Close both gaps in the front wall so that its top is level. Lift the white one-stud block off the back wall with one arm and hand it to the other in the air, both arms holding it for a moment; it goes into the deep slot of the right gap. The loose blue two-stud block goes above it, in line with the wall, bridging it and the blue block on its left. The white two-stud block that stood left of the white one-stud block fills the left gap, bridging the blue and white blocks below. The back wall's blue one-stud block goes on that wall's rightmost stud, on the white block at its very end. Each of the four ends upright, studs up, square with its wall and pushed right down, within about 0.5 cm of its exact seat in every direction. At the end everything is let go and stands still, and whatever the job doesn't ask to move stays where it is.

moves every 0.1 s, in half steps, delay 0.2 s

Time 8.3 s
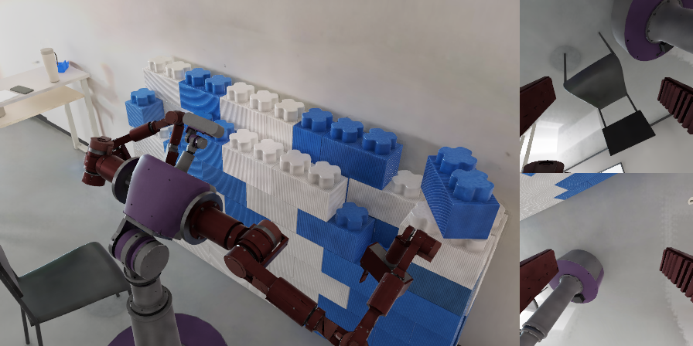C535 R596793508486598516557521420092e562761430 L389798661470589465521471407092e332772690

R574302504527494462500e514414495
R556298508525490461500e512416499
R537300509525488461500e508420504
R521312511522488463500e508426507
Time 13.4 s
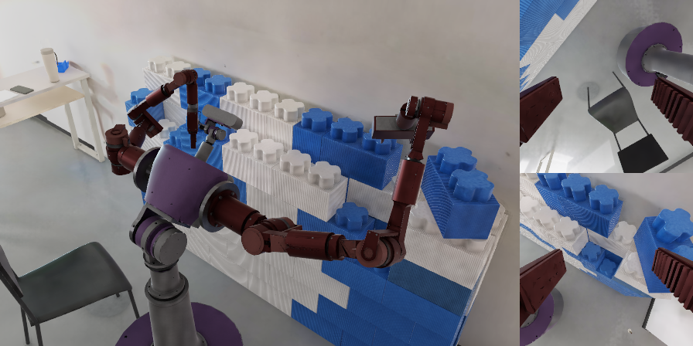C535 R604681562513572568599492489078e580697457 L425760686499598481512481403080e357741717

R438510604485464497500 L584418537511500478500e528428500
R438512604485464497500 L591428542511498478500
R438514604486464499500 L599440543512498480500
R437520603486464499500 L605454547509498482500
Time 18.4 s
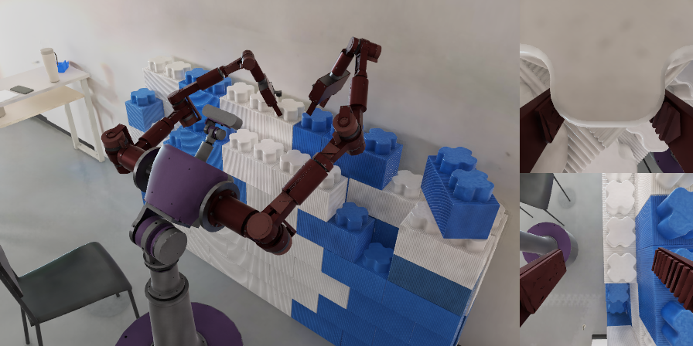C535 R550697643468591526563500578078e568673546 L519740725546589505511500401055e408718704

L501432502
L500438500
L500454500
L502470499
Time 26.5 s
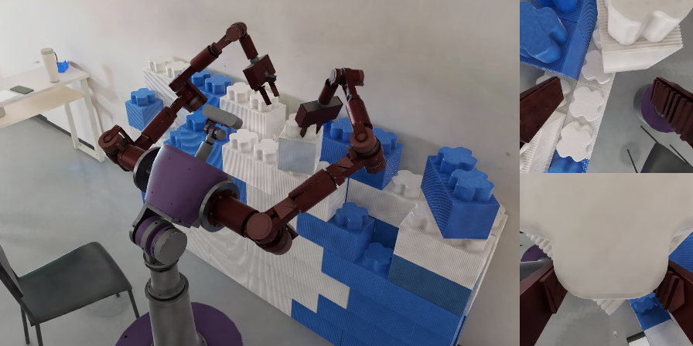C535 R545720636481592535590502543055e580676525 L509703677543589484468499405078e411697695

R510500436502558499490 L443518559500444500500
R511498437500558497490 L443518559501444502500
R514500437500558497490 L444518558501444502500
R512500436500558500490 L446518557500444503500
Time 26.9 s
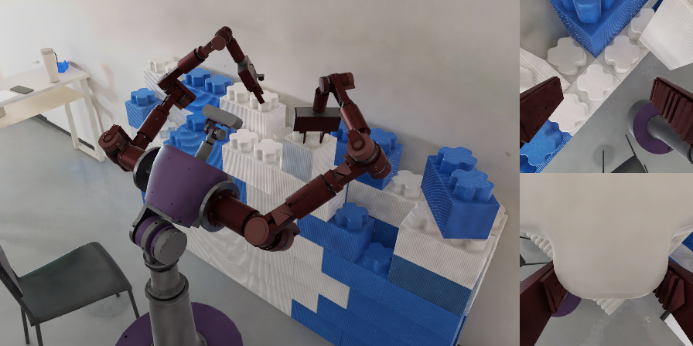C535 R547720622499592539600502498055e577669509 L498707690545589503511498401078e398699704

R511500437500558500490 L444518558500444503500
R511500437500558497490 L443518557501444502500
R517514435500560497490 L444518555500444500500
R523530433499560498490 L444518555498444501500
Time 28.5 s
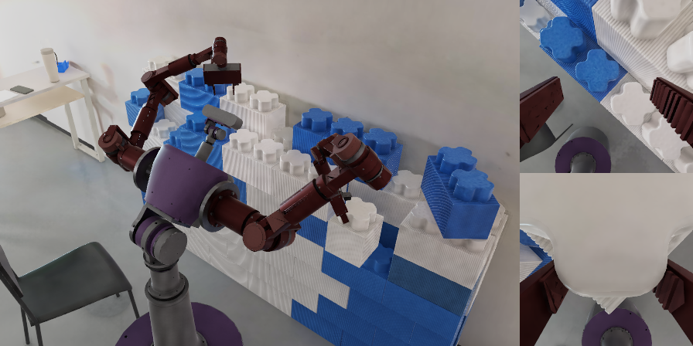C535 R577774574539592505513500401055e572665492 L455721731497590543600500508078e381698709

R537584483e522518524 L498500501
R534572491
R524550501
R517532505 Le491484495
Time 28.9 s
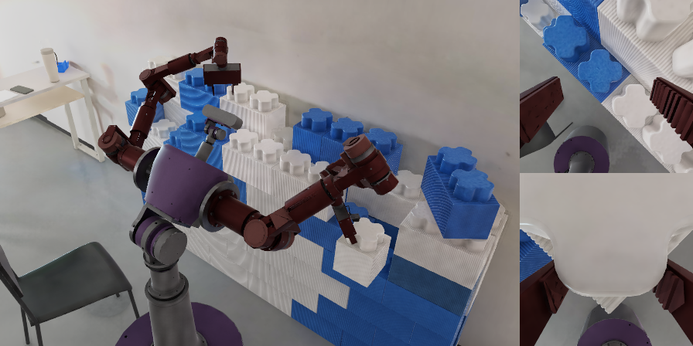C535 R586794570539592505512500401055e578670495 L454721732495591542599500510078e379696708

R508514504 Le491484495
hold
hold
hold
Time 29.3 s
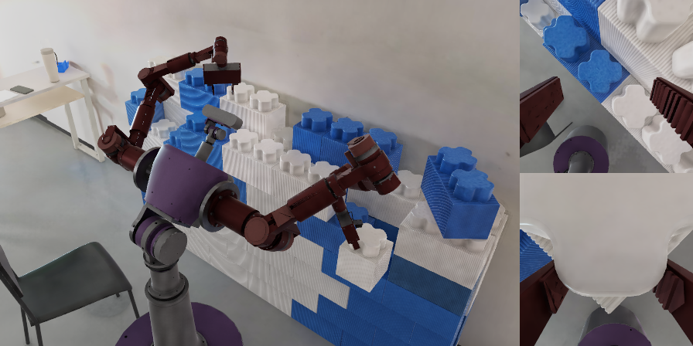C535 R589800570539592505513500401055e581673499 L454721732495591542599500511078e378694708

hold
hold
hold
hold
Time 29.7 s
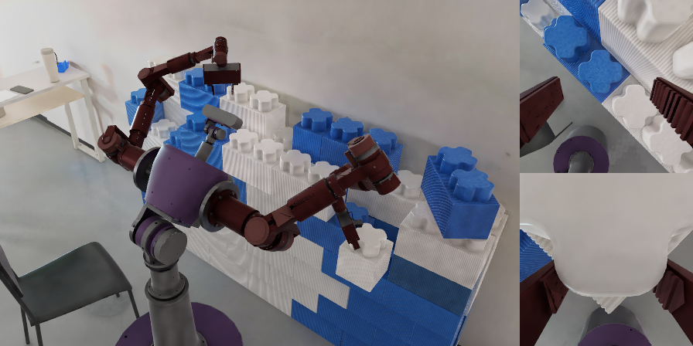C535 R589800570539592505512500401055e581673499 L454721732495591542599500511078e378694708

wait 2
R501500502
R503500503500502500490
R503500503
R504500505
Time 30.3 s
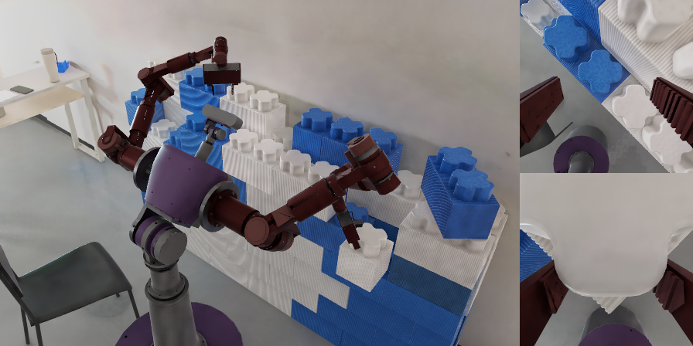C535 R589799571539592505512500401055e581673499 L454721732495591542599500511078e378694708

R504500505
R501500504
R501500504
R504500505
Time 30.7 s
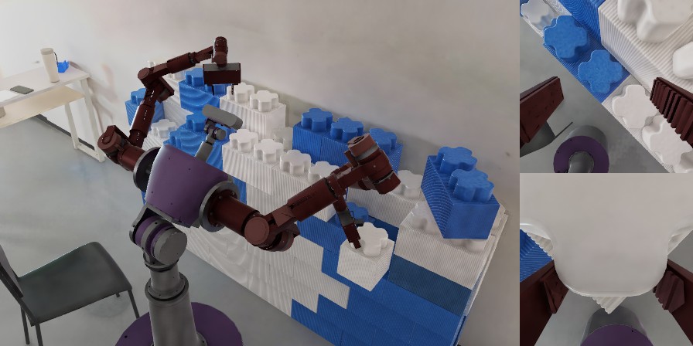C535 R590799572539592505511500401055e581673500 L454721732495591542599500511078e378694708

R504500505
R503500503e492490506
R503500503e492490506
R504500505
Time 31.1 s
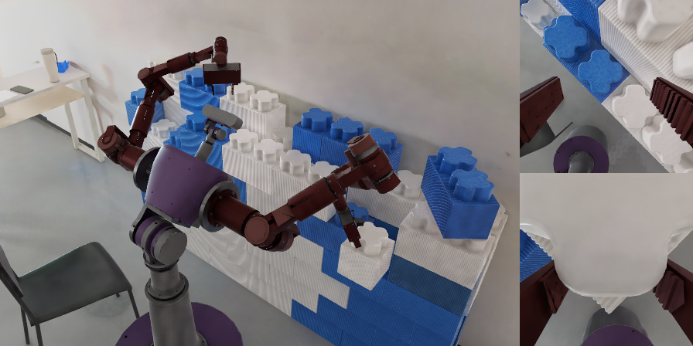C535 R590799572539592505511500401055e581673500 L454721732495591542599500511078e378694708

R504500505
R503500503
R503500503
R504500505
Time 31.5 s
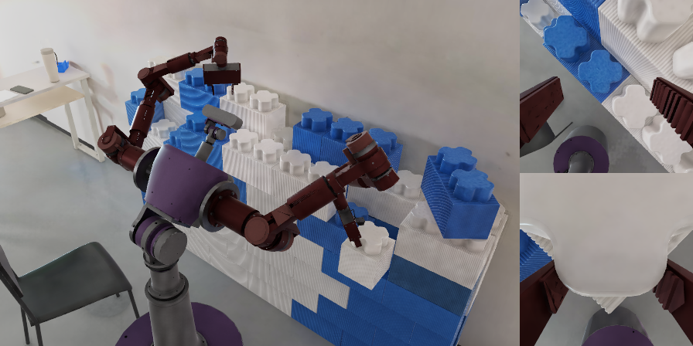C535 R591799573539592505511500401055e580672502 L454721732495591542599500511078e378694708

R504500505
R503500503
hold
hold
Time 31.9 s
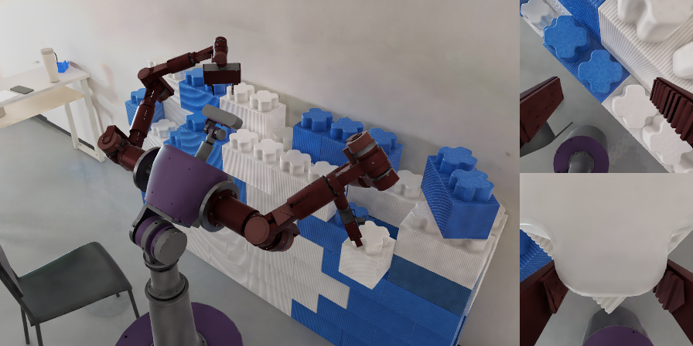C535 R592799574539592505511500401055e580672502 L454721732495591542599500511078e378694708

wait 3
R513500516
R524500530
R532502543
R540502553
R543502556
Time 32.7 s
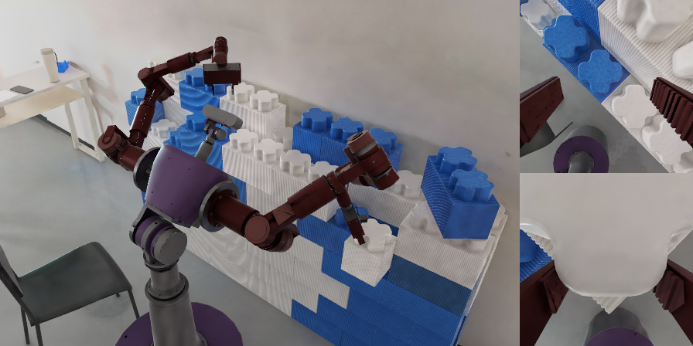C535 R596799578539592504511500401055e581673505 L454721732495591542599500511078e378694708

R543502556
R541504554
R541504554
R539504551
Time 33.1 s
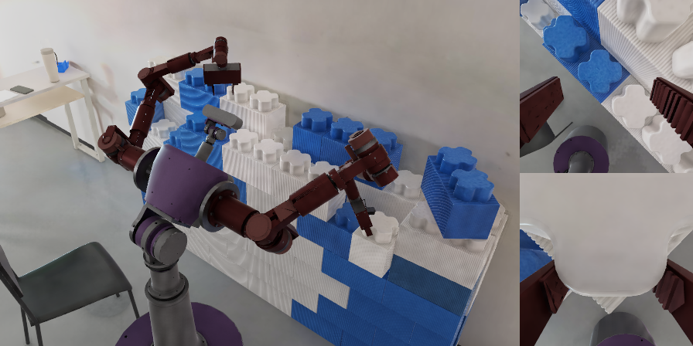C535 R605799590539592505511500401055e583676513 L454721732495591542599500511078e378694708

R536504548e513526528
R522516531e512526521
R509528514
R504530505
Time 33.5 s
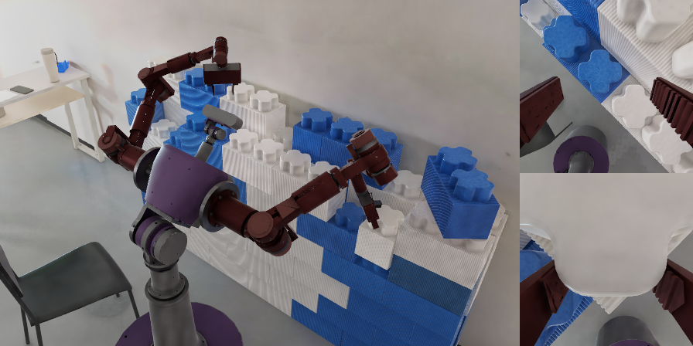C535 R613800601539592505511501401055e585681520 L454721732495591542599500511078e378694708

R501530502
R500528500
R500528500
R500530500
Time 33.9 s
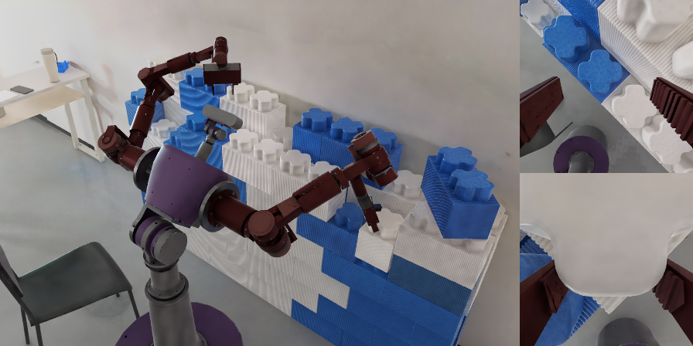C535 R614807602539592505512500401055e587685524 L454721732495591542599500511078e378694708

R500530500
R501528502
R501526502
R499522498
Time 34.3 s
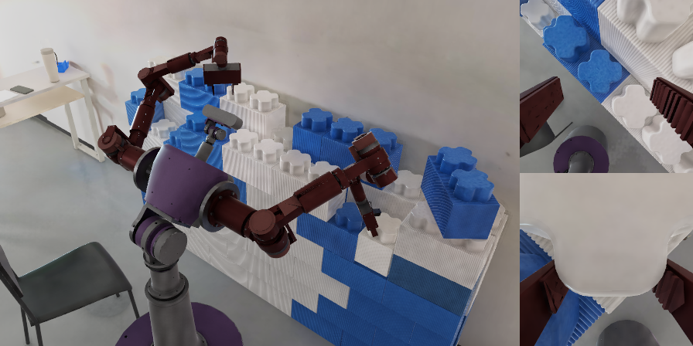C535 R614813602539592505512500401055e588687526 L454721732495591542599500511078e378694708

R499516498
R500506500
hold
hold
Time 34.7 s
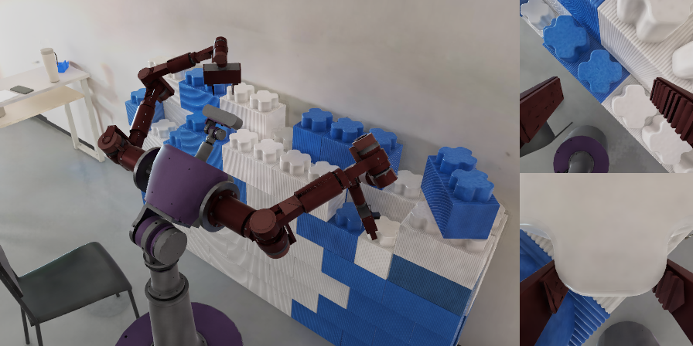C535 R614817602539592505511500401055e588689528 L454721732495591542599500511078e378694708

hold
R500502500500498500523
R500502500500498500523
R500500500500500500514
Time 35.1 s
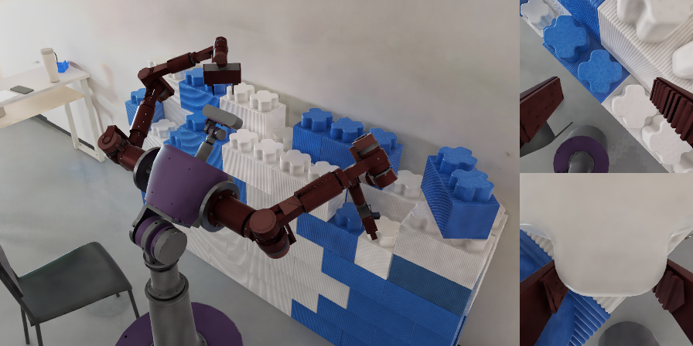C535 R614817602539592505511500401059e588689528 L454721732495591542599500511078e378694708

hold
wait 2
R494484499
R486466499
R477446498
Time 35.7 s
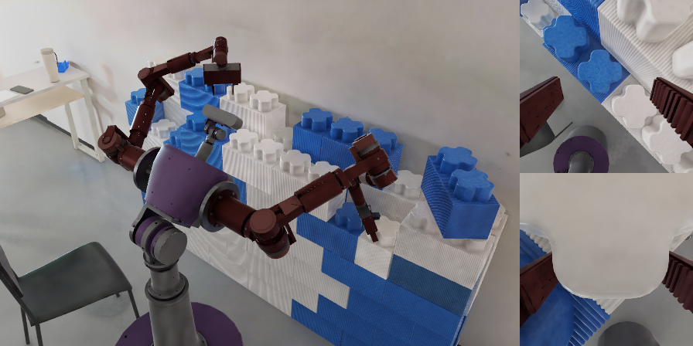C535 R614816602539592505512500401077e588688528 L454721732495591542599500511078e378694708

R472432497
R470420498
R470414498502498499500
R474398500502492499500
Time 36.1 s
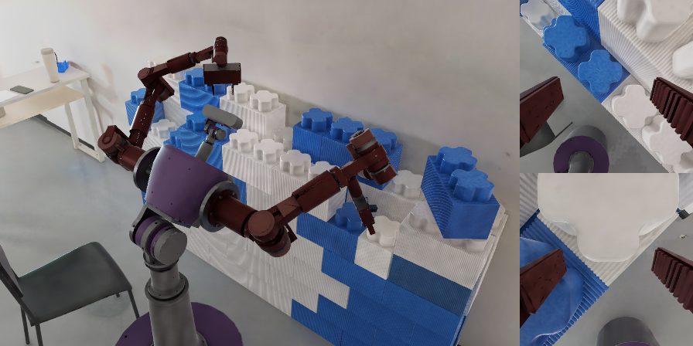C535 R609805602539592505512500401077e585682524 L454721732495591542599500511078e378694708

R480384501500488500500
R481378502500490500500e483472444
R481378502502490499500e484476449
R481380502503490500500
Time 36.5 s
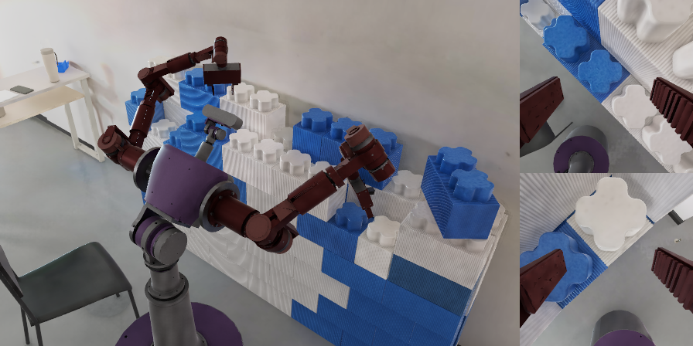C535 R603782602539592507519500402077e581673514 L454721732495591542599500511078e378694708

R481378502502490499500
R480378504502490499500
R481378502502488499500
R480380501502488499500
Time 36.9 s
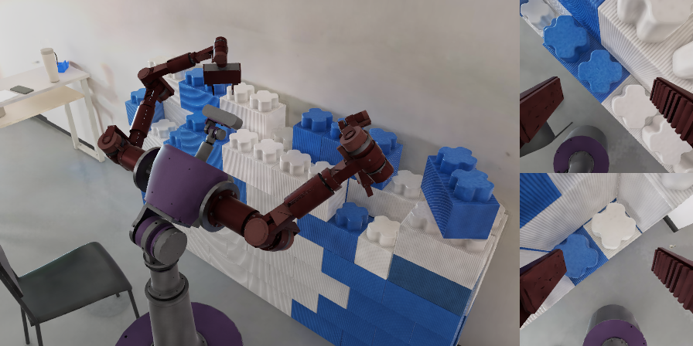C535 R599756602539592511527500404077e576668505 L454721732495591542599500511078e378694708

R480382501500490500500
R497400493500490500500
R511416486502488499500
R540440467502484499500
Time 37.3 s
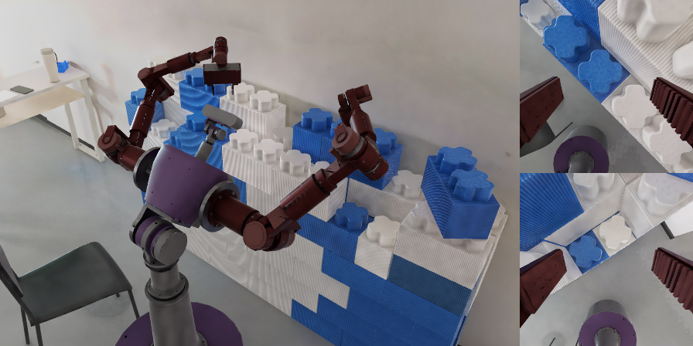C535 R595731602538591514535500406077e571664499 L454721732495591542599500511078e378694708

R565460453501482502500
R586476441501482502500
R596486435502482499500
R600488430502482499500
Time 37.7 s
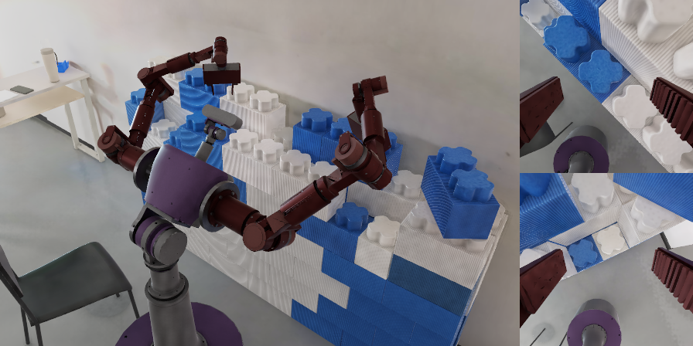C535 R605719594535591520548500412077e573666490 L453721732495591542599500511078e378694708

R598488431502480499500e527554445
R594488435503482500500e523550456
R589488438501482502500
R575492450500486500500
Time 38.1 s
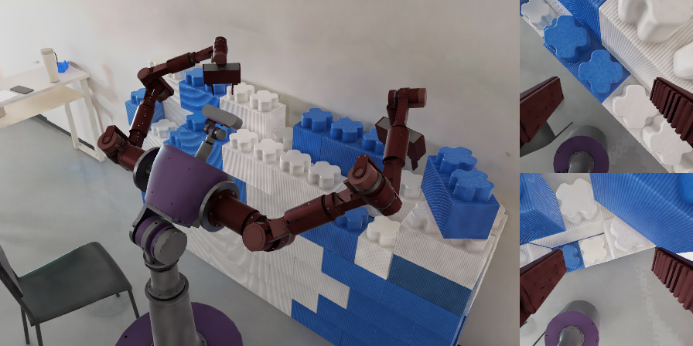C535 R626716580533591526562500421077e578676478 L454721732495591542599500511078e378694708

R560494459503490500500
R540496473501492502500
R525498483
R511498491
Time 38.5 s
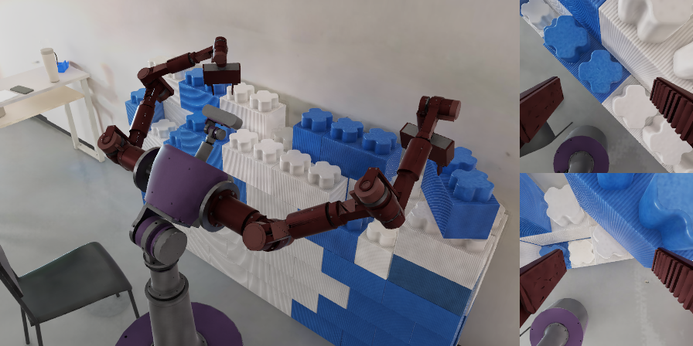C535 R641714569530590530569501428077e580682473 L454721732495591542599500511078e378694708

hold
hold
hold
B505500500
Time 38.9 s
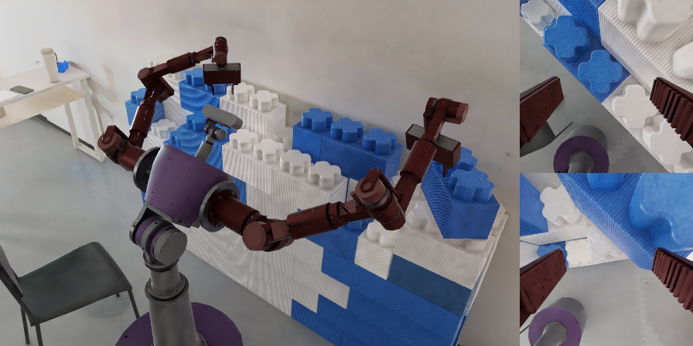C535 R644714568530591530570501429077e580682473 L454721732495591542599500511078e378694708

B510500500
B515499500
B518499500
B518498500
B518498500
B518498500
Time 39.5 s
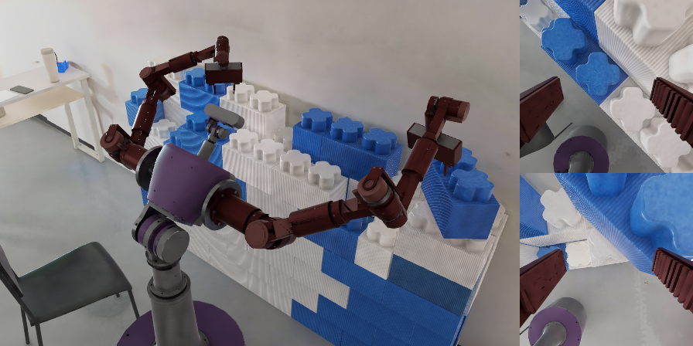C535 R646714570530591530570501429077e582682475 L456721735495591542599500511078e380694710

B519498500
B519497500
B519497500
B519497500
